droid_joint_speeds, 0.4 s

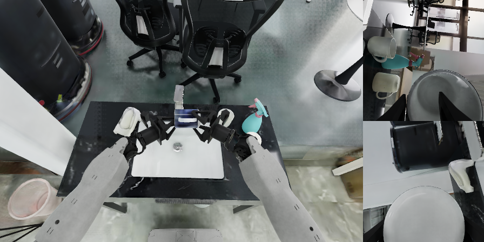R joints 4 -19 19 104 -117 -32 -14, 532 -3 230, 57 82 -10, -16 -1 -99, 75. L joints -2 32 -23 -99 121 31 0, 535 72 206, 57 -82 -6, 11 1 99, 37. Torso joints -101. Base. Head 0 58. Camera 158 59 814, 53 -2 -85, 0 -100 2

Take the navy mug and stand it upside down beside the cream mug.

[0.03, -0.16, 0.00, 0.13, 0.14, -0.02, -0.13, 0.61, -0.17, 0.17, 0.11, -0.11, -0.25, 0.03, 0.24, 0.00, 0.000, 0.000, 0.000, 0.000, 0.00, 0.00]
